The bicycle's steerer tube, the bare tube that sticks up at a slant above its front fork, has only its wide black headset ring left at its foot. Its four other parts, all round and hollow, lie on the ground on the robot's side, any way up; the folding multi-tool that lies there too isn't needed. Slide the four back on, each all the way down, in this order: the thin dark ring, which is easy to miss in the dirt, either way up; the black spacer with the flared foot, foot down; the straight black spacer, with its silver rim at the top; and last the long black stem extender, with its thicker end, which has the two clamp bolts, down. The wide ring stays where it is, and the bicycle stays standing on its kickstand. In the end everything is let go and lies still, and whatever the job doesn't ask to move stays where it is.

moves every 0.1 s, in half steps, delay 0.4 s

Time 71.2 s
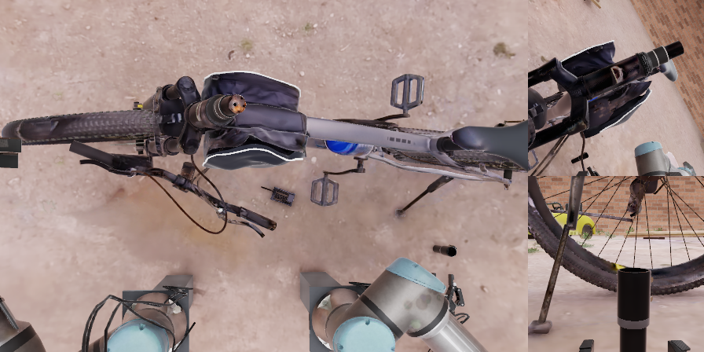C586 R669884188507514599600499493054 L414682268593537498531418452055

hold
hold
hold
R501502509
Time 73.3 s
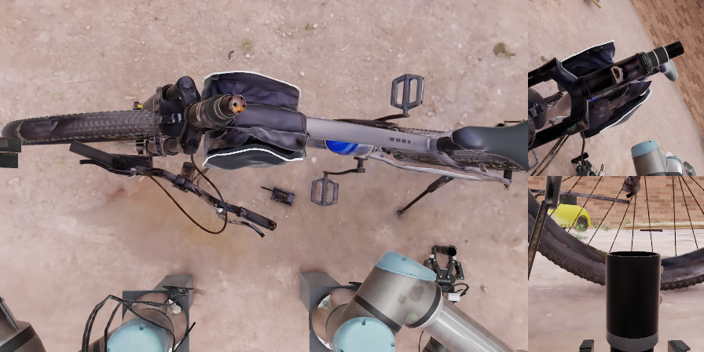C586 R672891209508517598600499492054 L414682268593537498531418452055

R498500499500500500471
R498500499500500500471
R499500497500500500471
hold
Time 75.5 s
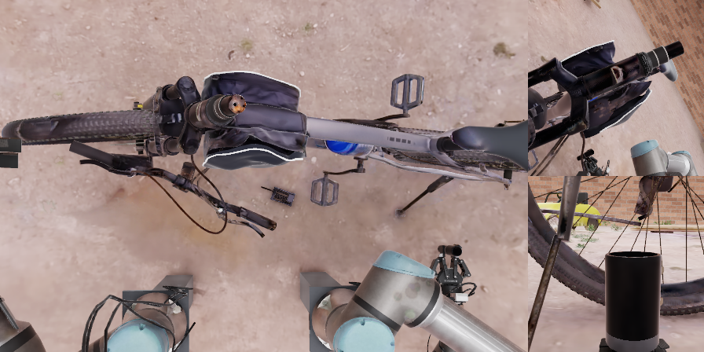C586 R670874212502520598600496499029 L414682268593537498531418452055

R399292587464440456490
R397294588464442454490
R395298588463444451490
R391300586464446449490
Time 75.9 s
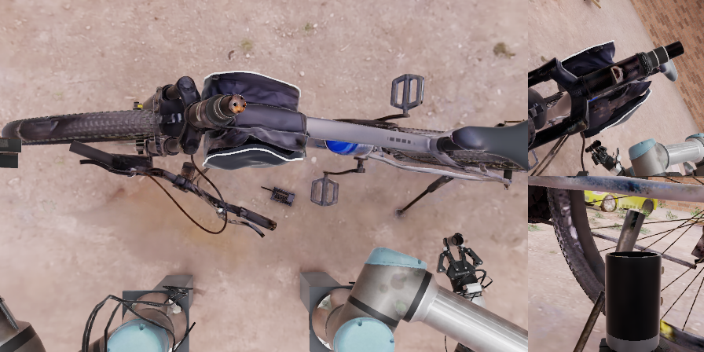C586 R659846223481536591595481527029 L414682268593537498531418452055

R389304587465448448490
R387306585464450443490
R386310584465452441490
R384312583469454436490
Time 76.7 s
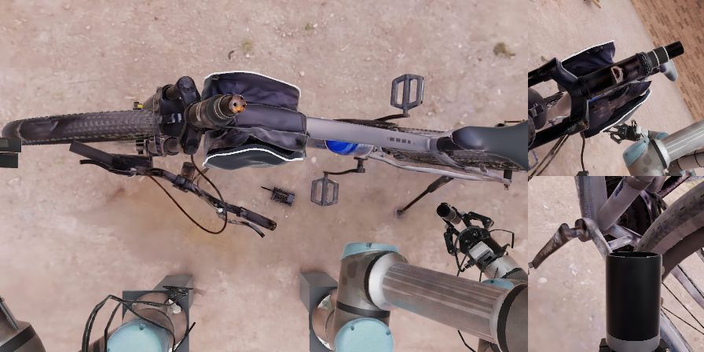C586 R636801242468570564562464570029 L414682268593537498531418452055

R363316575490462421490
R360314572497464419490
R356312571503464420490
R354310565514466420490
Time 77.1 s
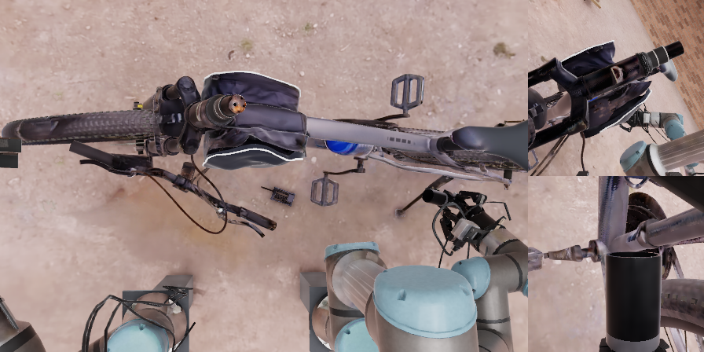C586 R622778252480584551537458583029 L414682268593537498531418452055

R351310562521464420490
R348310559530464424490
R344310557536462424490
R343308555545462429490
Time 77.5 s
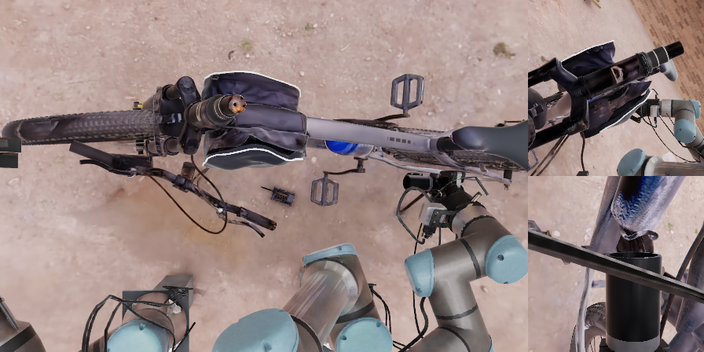C586 R604753263504588547505453588029 L414682268593537498531418452055

R342306552550460432490
R344304548557460436490
R343302546562460440490
R345302540567460444490
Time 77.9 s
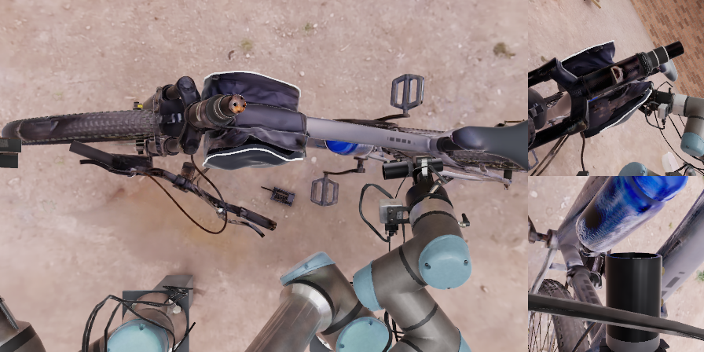C586 R588734269521580557478447582029 L414682268593537498531418452055

R345304534570460448490
R347306528571460450490
R348308522573462451490
R349308514574464454490
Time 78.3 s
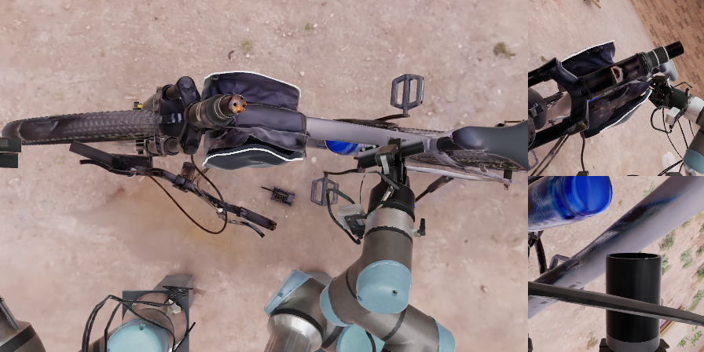C586 R570711276530558576450441564029 L414682268593537498531418452055

R349312508573466456490
R347316502576468459490
R344320497575470461490
R339326495578472464490
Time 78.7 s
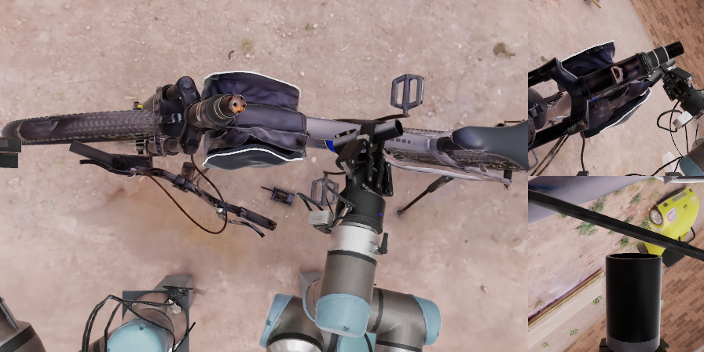C586 R552688280525527593428440536029 L414682268593537498531418452055

R333330493580476465490
R340360491574480471490
R347388490570484476490
R379436491551488484490
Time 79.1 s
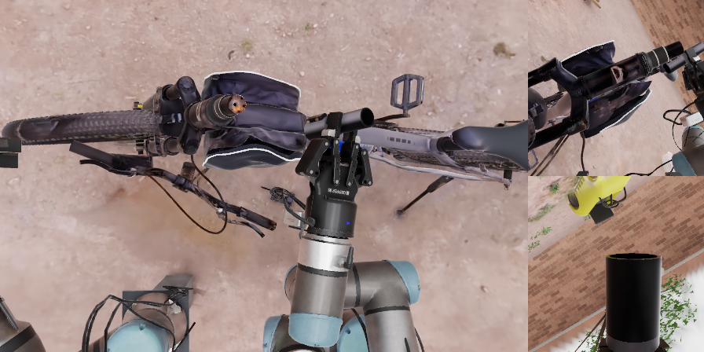C586 R534665282513493599415448507029 L414682268593537498531418452055

R408474494537492489490
R442494495522496494490
R467502498512498496490
R482502497507500498490
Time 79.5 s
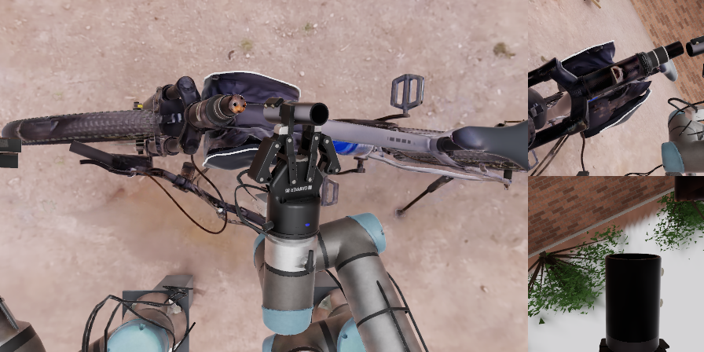C586 R515647281501462593409462485029 L414682268593537498531418452055

R490500498
R494500498
hold
hold
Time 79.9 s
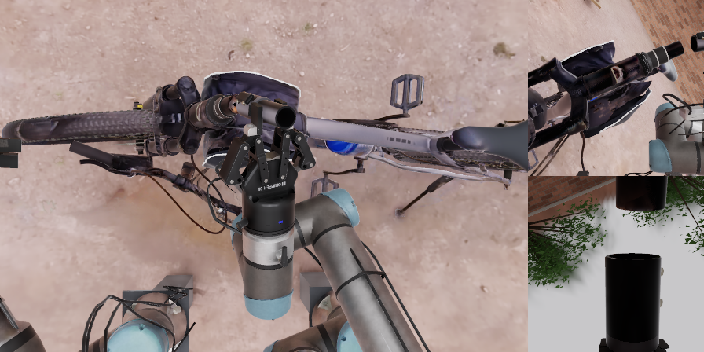C586 R506645281497452588408467479029 L414682268593537498531418452055

hold
hold
hold
hold
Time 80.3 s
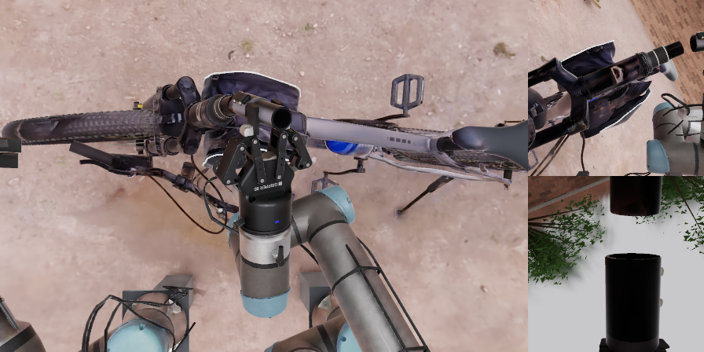C586 R505645281497451587408468478029 L414682268593537498531418452055

R499504502
R497510501498498499490
R495514502
R495520502496498500490
R492524503
R492524503496498500490
R492524503
R493522502
R494520504
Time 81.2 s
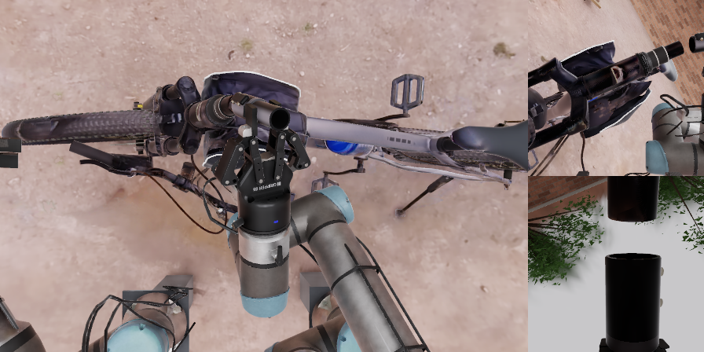C586 R505646281496451587408468478029 L414682268593537498531418452055

R494518504
R496514505
R495512507
R495508507
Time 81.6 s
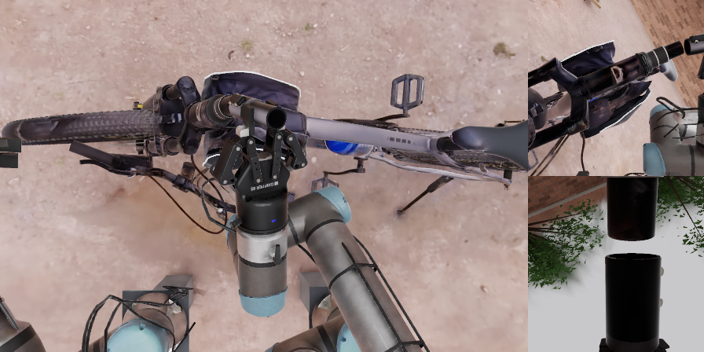C586 R504649281496452588408467478029 L414682268593537498531418452055

R497506507
R497504507
R498502506
R499502508494498498490
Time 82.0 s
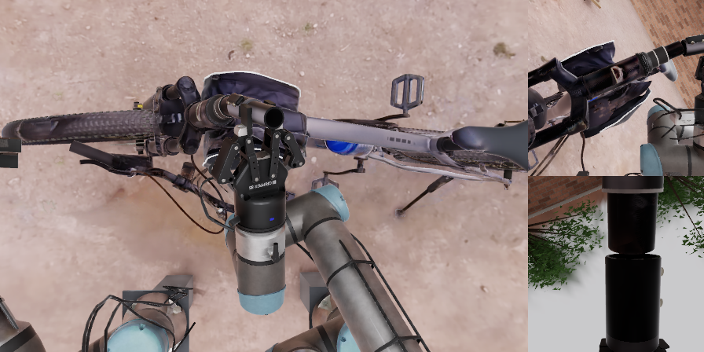C586 R503651282496452588408467478029 L414682268593537498531418452055

R498502510489496496490
R497502514484494496490
R497502514481494495490
R497502514479494494490
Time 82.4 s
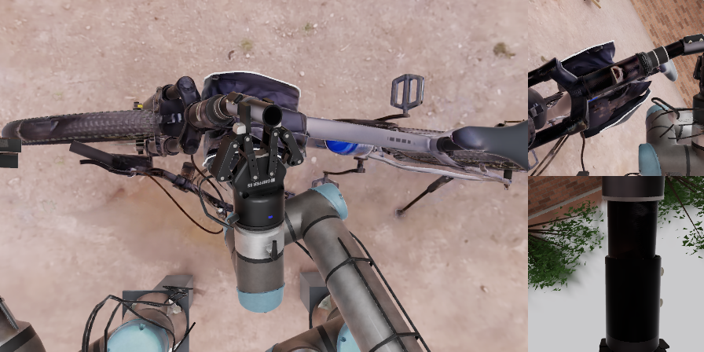C586 R503651282496452588408467478029 L414682268593537498531418452055

R497502514478494496490
R497504514478492496490
R497504514478492496490
R497506514478492496490
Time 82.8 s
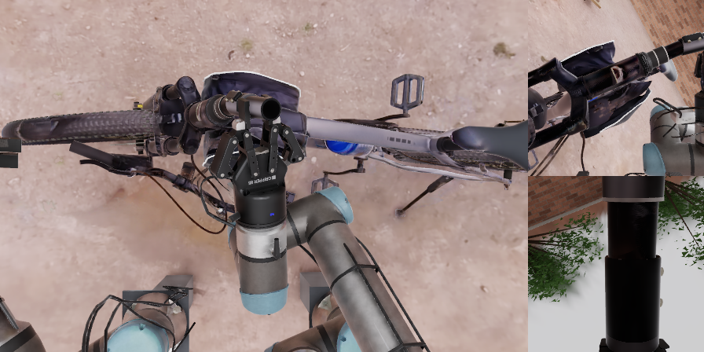C586 R502651284493457590408467478029 L414682268593537498531418452055

R497506512479492494490
R496506509484494496490
R498504506488496497490
R499504502494498500490
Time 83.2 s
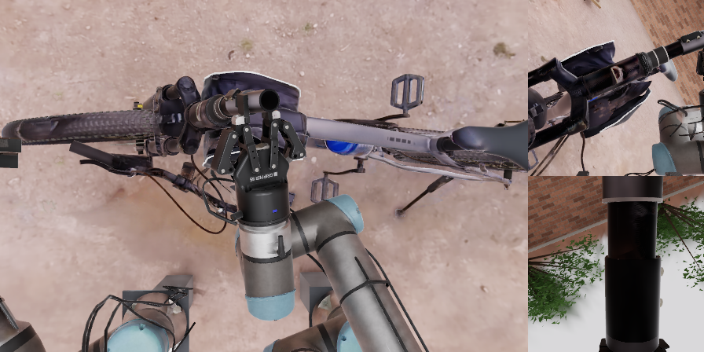C586 R502651286490466593408467478029 L414682268593537498531418452055

hold
hold
hold
hold
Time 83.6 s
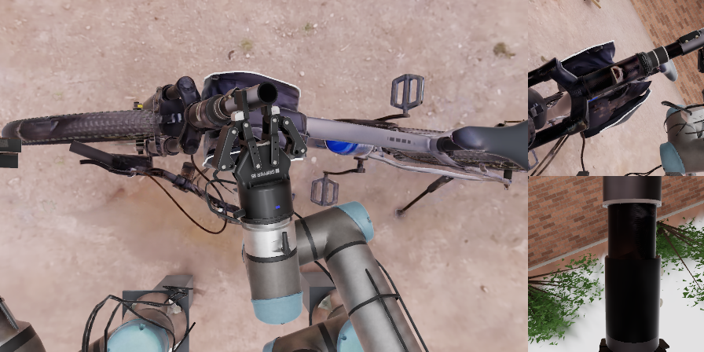C586 R501652287487473595408467478029 L414682268593537498531418452055

R500504500
R500506500
R497512501
R495518502
R492526503
R490530503
R490532503
R490530503
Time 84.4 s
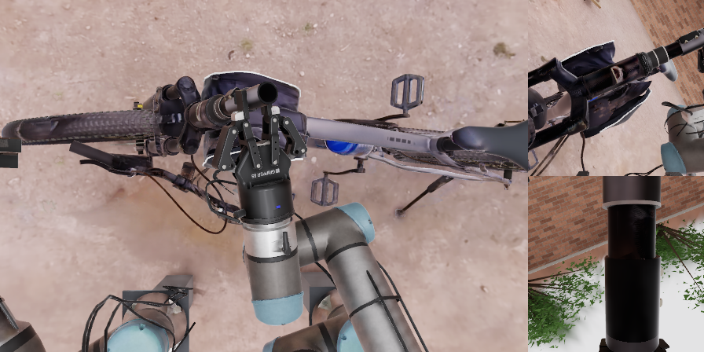C586 R501652287487473595408467478029 L414682268593537498531418452055

R491526501
R493520502
R496514500
R497510501
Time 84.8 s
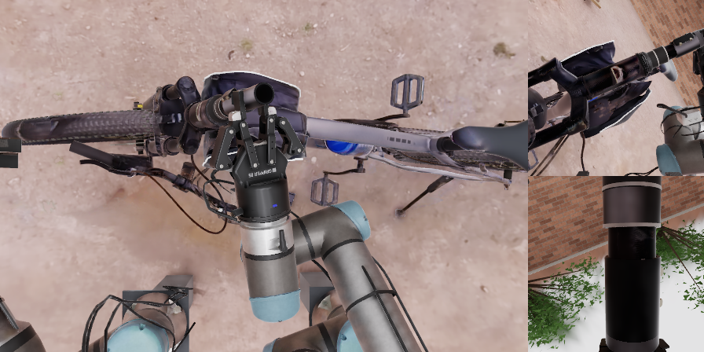C586 R500655287487473595408467478029 L414682268593537498531418452055

R497508501499500497518
R500506500499500497518
R500504500498500499518
R500502500500500500518
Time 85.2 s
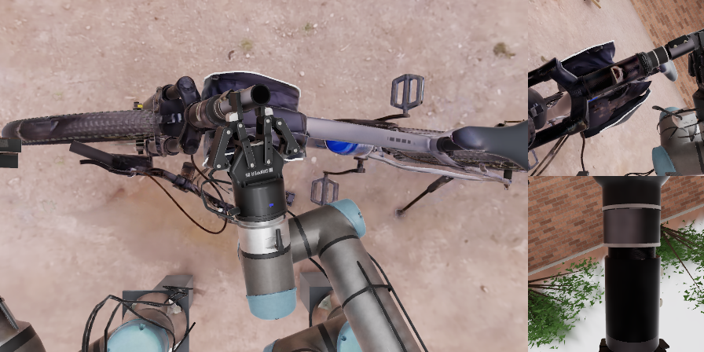C586 R500657287487473595408467478029 L414682268593537498531418452055

R500500500500500500518
hold
hold
hold
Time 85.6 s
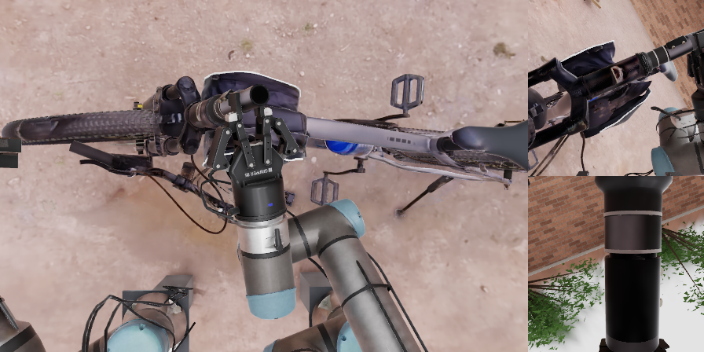C586 R499658288486474596408467478043 L414682268593537498531418452055

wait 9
R500502494
R501506486
R505512465
R508520447
R511530423
R514536404
R515542390
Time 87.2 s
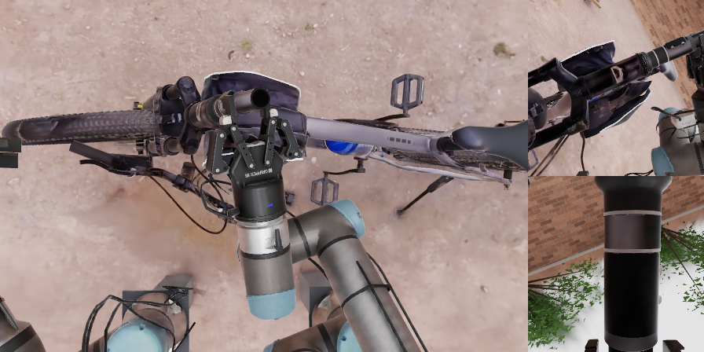C586 R499658287487474596408467478047 L414682268593537498531418452055

R516544382
R517542386
R515540394
R513532417
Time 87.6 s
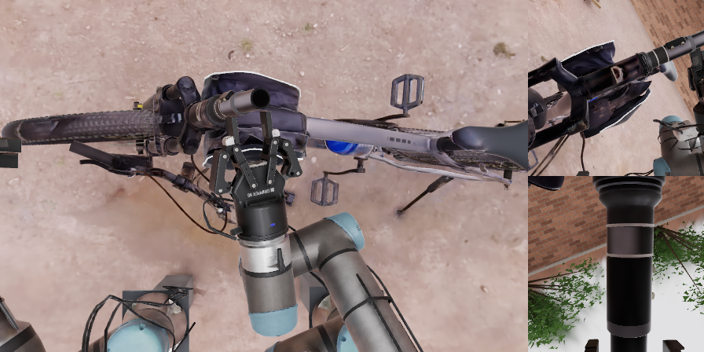C586 R501661277487474596408467478047 L414682268593537498531418452055

R510526435
R508518458
R505512476
R503508486
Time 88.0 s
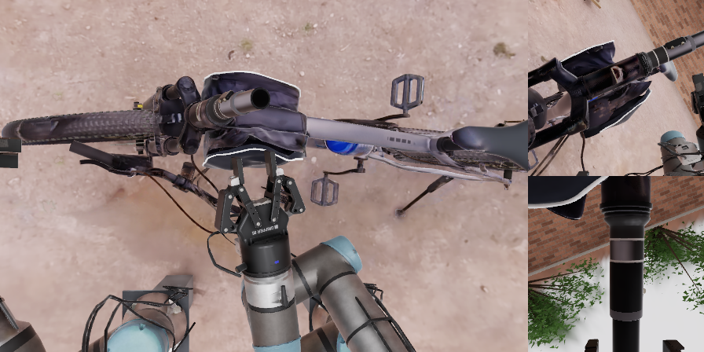C586 R502666265487474596408467478047 L414682268593537498531418452055

R500504494
R501502496
hold
hold
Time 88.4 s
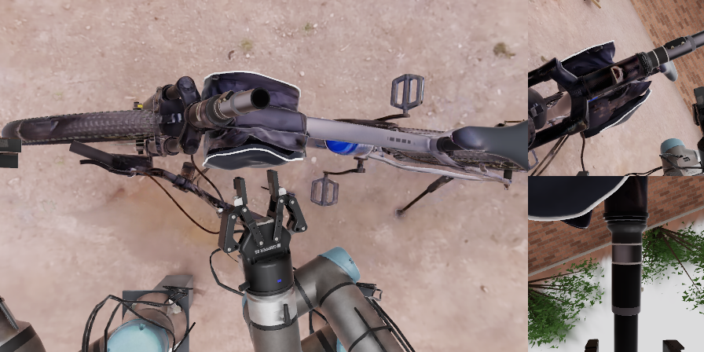C586 R503668260487474596408467478047 L414682268593537498531418452055

hold
hold
hold
hold
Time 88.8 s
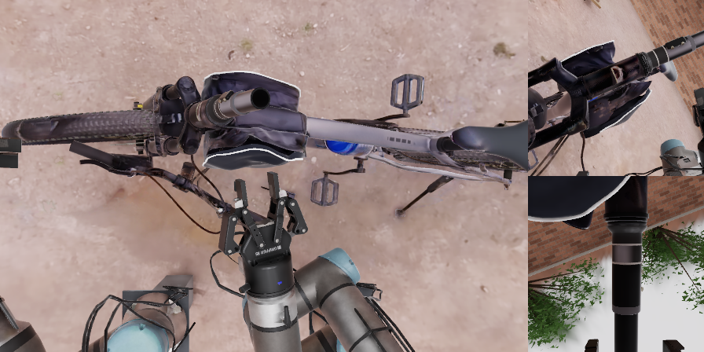C586 R503668259487474596408467478047 L414682268593537498531418452055

hold
hold
hold
hold
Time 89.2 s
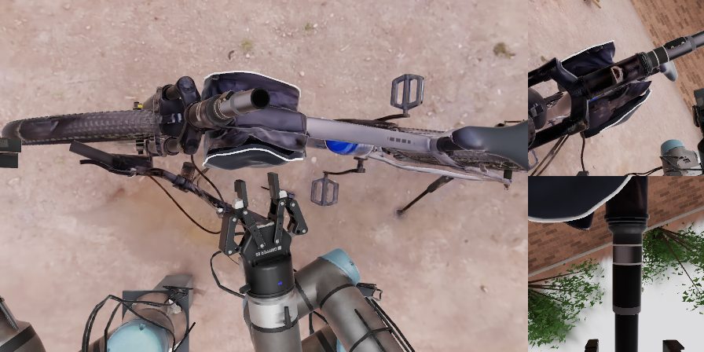C586 R503668259486474596408467478047 L414682268593537498531418452055

hold
hold
hold
hold
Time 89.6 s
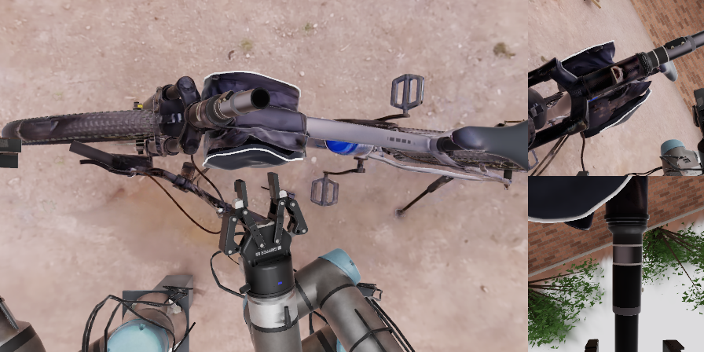C586 R503668259486474596408467478047 L414682268593537498531418452055

hold
hold
hold
hold
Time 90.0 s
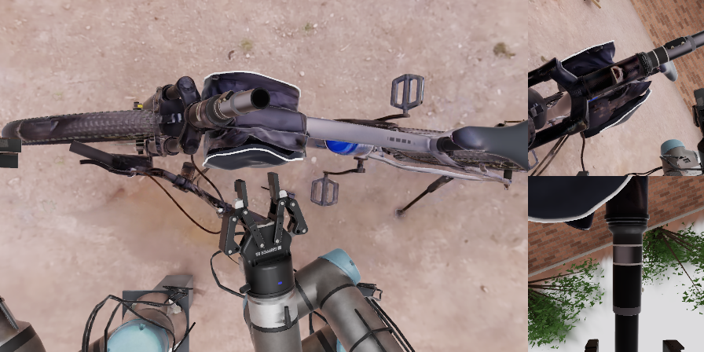C586 R503668259486474596408467478047 L414682268593537498531418452055

done
